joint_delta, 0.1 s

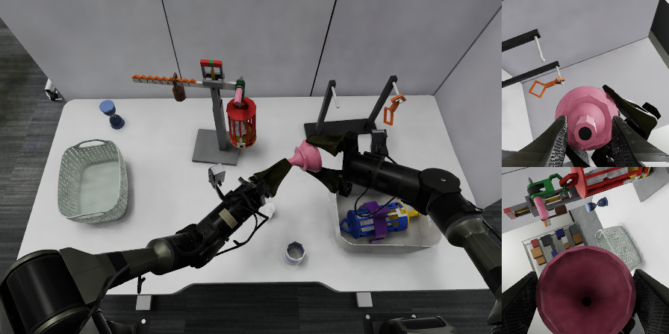R joints 3 78 -46 89 51 -7, 322 -115 281, 50 81 -30, -37 -10 -92, 70. L joints -52 95 -40 -5 -58 -63, 295 -49 283, 66 -74 12, -32 -14 94, 32. Camera -1 11 857, 46 0 -89, -1 -100 0

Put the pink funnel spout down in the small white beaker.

R500500500499499500460 L500497507500498500502
